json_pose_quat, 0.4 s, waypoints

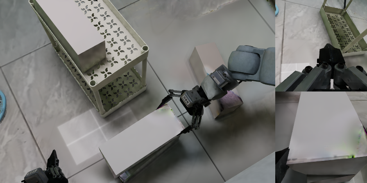R 307 -154 156, -2 85 -53, 100 3 2, 101. L 378 179 218, 81 -36 -47, -19 -91 38, 0. Camera 118 57 1185, 29 -17 -94, -50 -87 0
{"right": {"position": [0.307, -0.154, 0.156], "rotation": [0.343, -0.605, -0.631, -0.343], "gripper": 0.101}, "left": {"position": [0.378, 0.179, 0.218], "rotation": [0.215, 0.856, 0.007, 0.469], "gripper": 0.000}}

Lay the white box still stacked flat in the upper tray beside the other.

{"right": {"position": [0.306, -0.145, 0.150], "rotation": [0.351, -0.601, -0.637, -0.330]}}
